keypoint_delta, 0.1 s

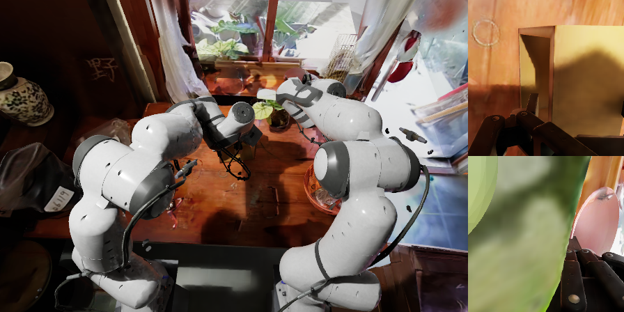R 290 935 830, -8 72 69, -8 -69 72, 2. L 7 1013 640, -6 94 34, -13 -34 93, 89. Camera 1156, 0 88 48, 100 0 0

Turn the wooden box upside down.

R500500500499497503500503497 L502508521505514486505498481
